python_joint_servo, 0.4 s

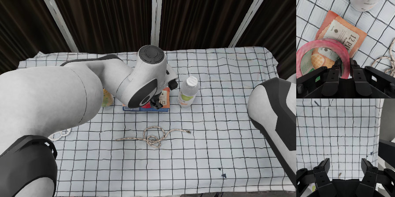R joints -20 -18 6 -145 2 127 27, 412 -354 249, 0 0 -100, -100 -4 0, 63. L joints -4 29 -23 -118 18 143 -25, 532 -13 74, 0 0 -100, -85 -53 0, 14. Camera 194 -22 877, 40 3 -92, 4 -100 -1
right.servo_j([-0.348, -0.309, 0.099, -2.532, 0.037, 2.218, 0.467])
right.gripper.move(0.063)
left.servo_j([-0.064, 0.499, -0.397, -2.051, 0.308, 2.493, -0.436])
left.gripper.move(0.014)

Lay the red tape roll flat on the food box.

left.servo_j([-0.066, 0.498, -0.396, -2.051, 0.310, 2.495, -0.449])
left.gripper.move(0.004)
